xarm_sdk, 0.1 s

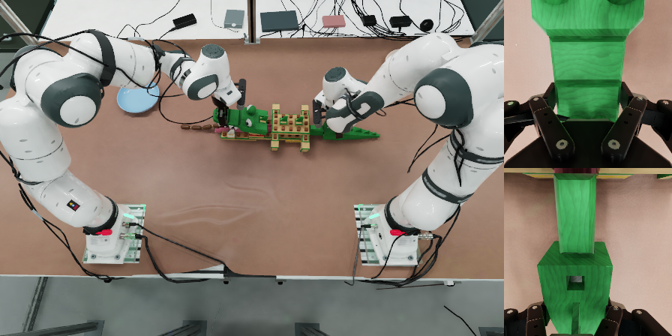R 392 -378 39, -1 -26 -97, 100 -6 0, 59. L 420 107 108, 0 -1 -100, -100 5 0, 75. Camera -268 -27 1087, 42 2 -91, 0 -100 -2
right.set_servo_cartesian([392.0, -377.6, 38.8, 179.9, 15.1, 86.6])
right.set_gripper_position(570)
left.set_servo_cartesian([419.6, 106.8, 107.6, -179.9, -0.6, -92.7])
left.set_gripper_position(722)

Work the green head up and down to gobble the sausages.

right.set_servo_cartesian([394.7, -381.0, 38.8, 179.9, 15.0, 87.2])
right.set_gripper_position(181)
left.set_gripper_position(339)
